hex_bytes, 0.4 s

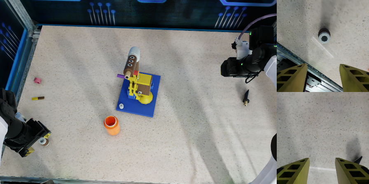R 355 701 417, -8 93 35, 100 8 3, 39. L -332 725 152, 10 99 -6, 66 -2 75, 50. Camera 826, 1 90 43, 100 -1 0

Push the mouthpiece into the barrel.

7789DC86275D69D9939577F57FB8058017F980075F
